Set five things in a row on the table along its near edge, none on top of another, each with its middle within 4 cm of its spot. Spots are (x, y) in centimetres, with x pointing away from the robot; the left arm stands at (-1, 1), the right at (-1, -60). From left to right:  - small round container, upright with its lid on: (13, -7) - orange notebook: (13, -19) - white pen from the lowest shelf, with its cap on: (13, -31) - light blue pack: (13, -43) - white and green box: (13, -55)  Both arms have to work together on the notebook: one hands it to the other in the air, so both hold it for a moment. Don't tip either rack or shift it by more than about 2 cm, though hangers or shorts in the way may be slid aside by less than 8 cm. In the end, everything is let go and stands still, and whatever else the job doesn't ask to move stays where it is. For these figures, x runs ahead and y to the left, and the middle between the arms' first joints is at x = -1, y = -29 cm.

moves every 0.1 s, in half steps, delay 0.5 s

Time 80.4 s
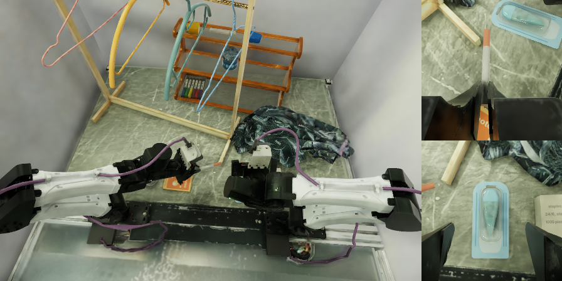C558 R533680329496556582600500505086 L491685334580544540544501410009

L515540509500480496492
L513542507500484494492
L505538514501486492492
L501546512500488496492
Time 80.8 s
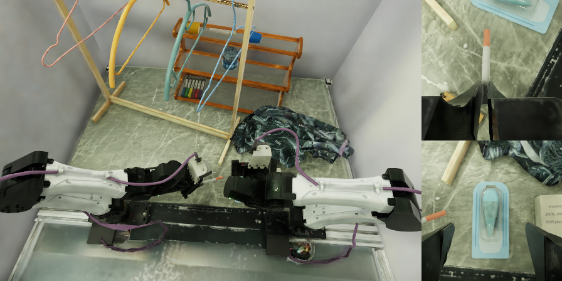C558 R533680329496556582600500505086 L495692324575553539545502411009

L493558509498490500492
L486570505496490506492
L478564502497492510492
L472556498495492514492
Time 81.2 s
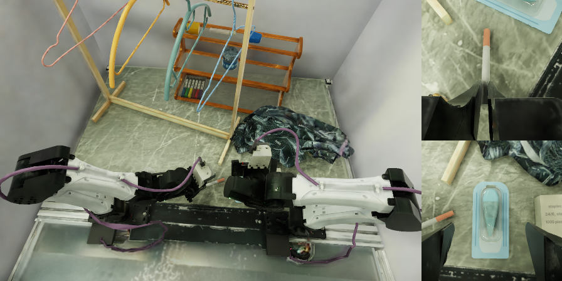C558 R533680329496556582600500505086 L497697324574553543549502413009

L468546498495494516514
L468544498495494518514
L470542498495494518512
L480528499495494512500
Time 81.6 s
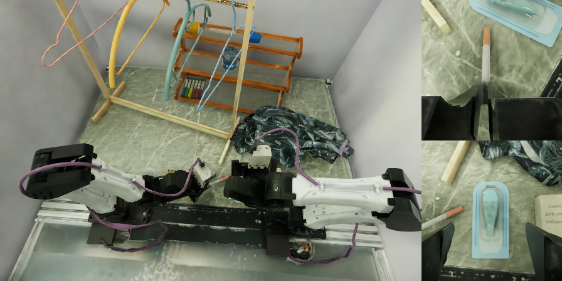C558 R533680329496556582600500505086 L500700326577546545551499414010

L488516501496494506500
L494506502498494502500
L496504504
L496504502
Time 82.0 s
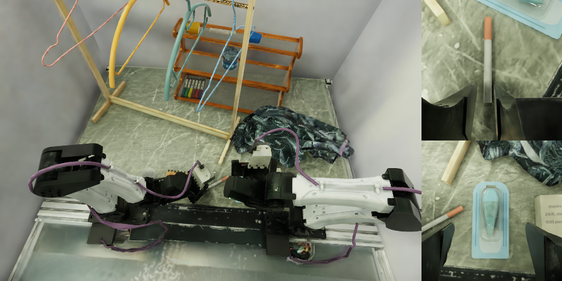C558 R533680329496556582600500505086 L498704325575548545552500414022

L496504502
L494472500
L492440499
L490408497500500504515
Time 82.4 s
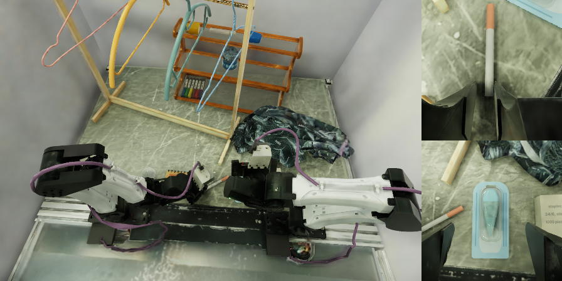C558 R533680329496556582600500505086 L497706325573551546553500415022

L500378496500500500515
L502366496496500504540
L494372494493498513540
L487418493493498515540
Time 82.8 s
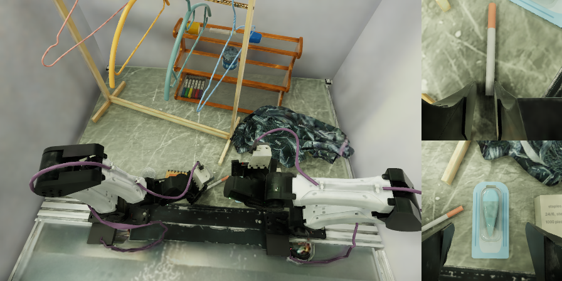C558 R533680329496556582600500505086 L496706325571553546554501416022

L485460493495498512519
L483498493497500510509
L492496497
L506482500
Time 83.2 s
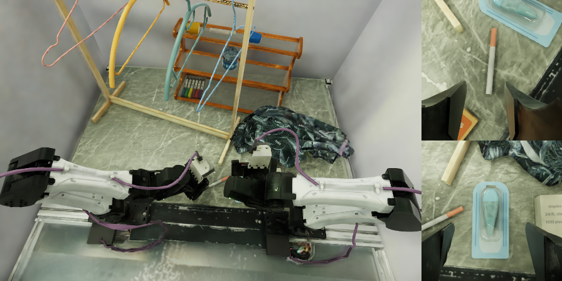C558 R533680329496556582600500505086 L497687325572551547555500416057

L512476499499502490500
L514474501501502490500
L514474501501502490500
L514474501501502490500
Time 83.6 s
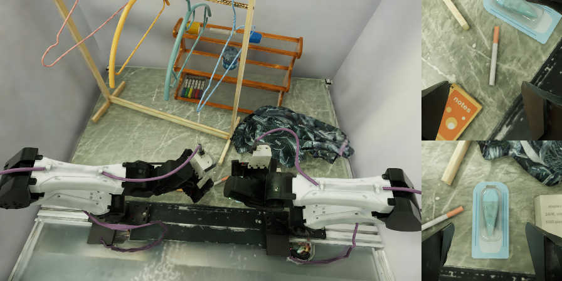C558 R533680329496556582600500505086 L494682324567558546556503417087

L512480499499502492500
L508488499500502494500
L508496497
L506498498
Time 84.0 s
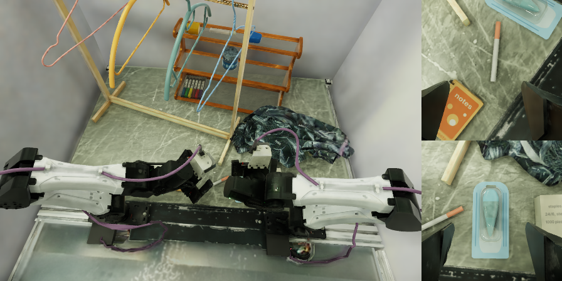C558 R533680329496556582600500505086 L493683324566559546555503417087

L504500498
hold
hold
hold
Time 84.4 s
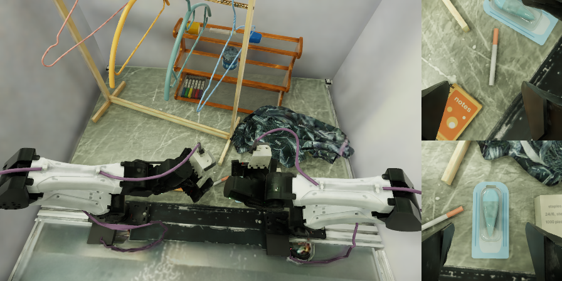C558 R533680329496556582600500505086 L495680324568557546555502417087

L498504500
L498504500
L498504500
L498504500
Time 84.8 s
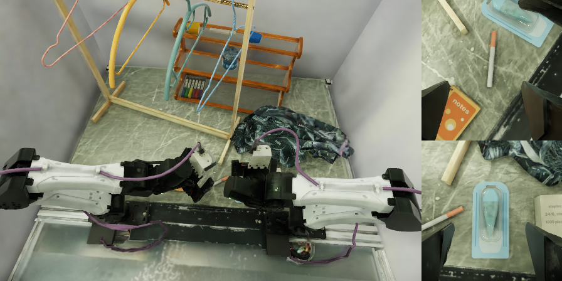C558 R533680329496556582600500505086 L495679324569556546555501416087

L498504500
L498504500
L498504500
L498504500
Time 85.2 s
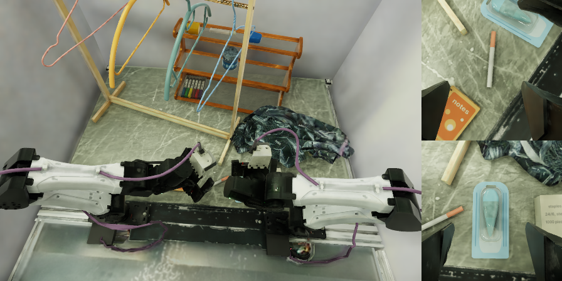C558 R533680329496556582600500505086 L495679324569556546555501416087

L498504500
hold
hold
hold
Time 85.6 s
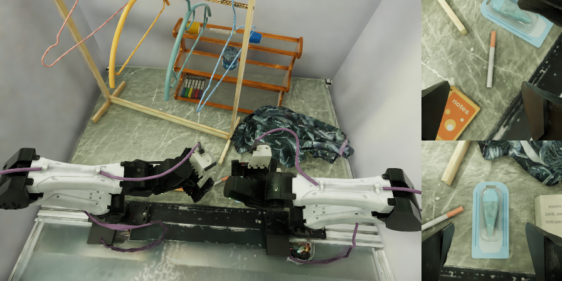C558 R533680329496556582600500505086 L495679324569556546555501416087

L498504500
hold
hold
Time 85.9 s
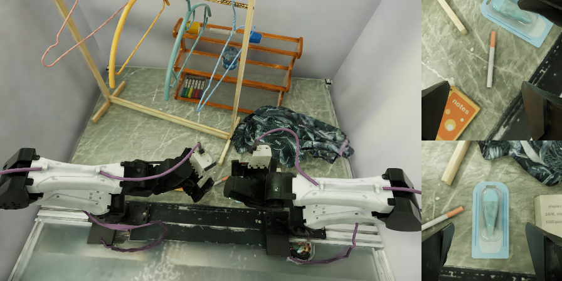C558 R533680329496556582600500505086 L495679324569556546555501416087

done
